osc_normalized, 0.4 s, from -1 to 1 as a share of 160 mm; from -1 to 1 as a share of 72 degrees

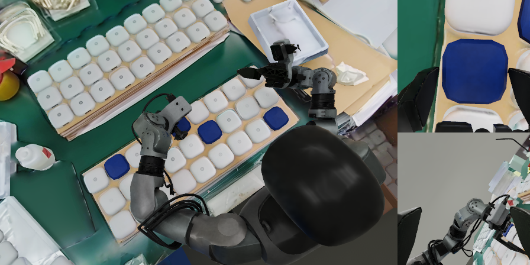R 307 -101 186, 38 83 40, 54 15 -83, 82. L 321 112 26, 7 -42 -90, -98 -20 1, 68. Camera 97 150 758, 23 -11 -97, -48 -88 -1

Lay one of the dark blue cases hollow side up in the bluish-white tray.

[0.000, 0.000, 0.000, 0.000, 0.000, 0.000, -1.00, 0.000, 0.000, -0.001, 0.000, 0.000, 0.000, -0.70]
